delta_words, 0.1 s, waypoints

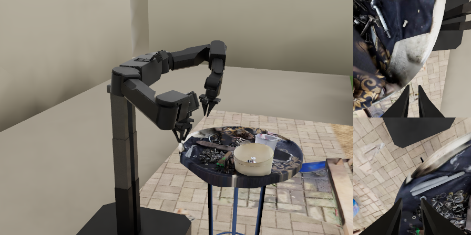R 22 703 1640, -1 100 0, 64 0 77, 27. L 154 680 1917, -18 98 0, -92 -17 36, 13. Base. Camera 790, 0 34 94, 100 0 0

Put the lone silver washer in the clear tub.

R right 0 tipaway 0 open 1 L right 0 tipaway 0 close 1 B515501500
